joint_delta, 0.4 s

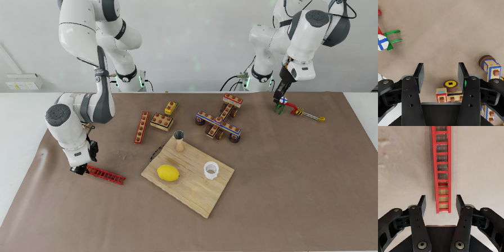R joints 1 21 -4 -105 -4 127 -71, 634 -450 62, -1 -8 -100, 94 -33 1, 53. L joints -36 -30 20 -138 11 111 -70, 400 342 220, 0 0 -100, 77 -64 0, 49. Camera 1043 -50 897, -59 1 -81, 1 100 1

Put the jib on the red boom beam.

R493522497505491503479501 L500500500500500500500501
